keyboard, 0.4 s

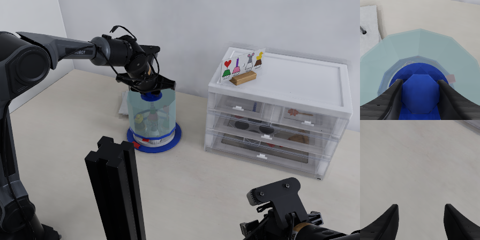R 145 507 322, -26 70 66, 93 1 36, 45. L -85 487 749, 12 81 57, 97 1 -22, 32. Camera 657, 0 62 78, 100 0 0

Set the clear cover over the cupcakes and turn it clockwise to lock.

L> f9 x17
